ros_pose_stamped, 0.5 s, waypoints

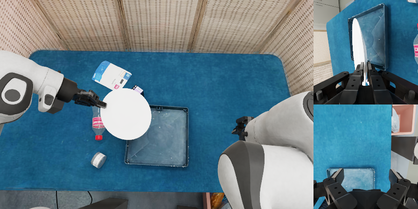R 331 -242 301, 1 0 -100, -100 -2 -1, 85. L 457 217 219, -4 -73 -68, 3 68 -73, 6. Camera 216 -14 875, 37 4 -93, 10 -99 0
right_pose: {position: {x: 0.3314, y: -0.2418, z: 0.3012}, orientation: {x: -0.714, y: 0.701, z: -0.002, w: 0.003}}
right_gripper: {position: 0.0850}
left_pose: {position: {x: 0.4569, y: 0.2169, z: 0.2193}, orientation: {x: -0.022, y: -0.917, z: 0.398, w: 0.015}}
left_gripper: {position: 0.0060}

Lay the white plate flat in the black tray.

left_pose: {position: {x: 0.4633, y: 0.1129, z: 0.2146}, orientation: {x: -0.241, y: -0.880, z: 0.395, w: 0.108}}
left_gripper: {position: 0.0000}
